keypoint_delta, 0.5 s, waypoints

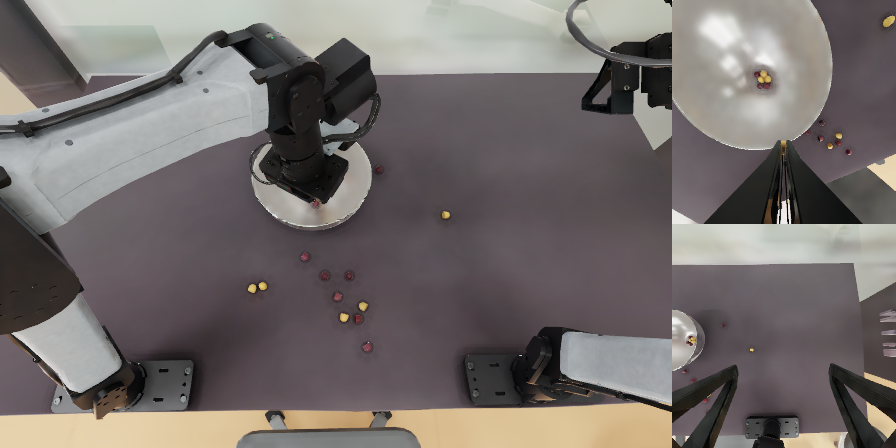R 349 306 318, -1 88 47, 100 0 2, 98. L -33 468 287, 6 99 10, 86 0 -51, 6. Camera 617, 1 89 45, 100 -1 0

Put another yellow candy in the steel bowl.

R500500500500500500500500500 L492560554507500496500501502
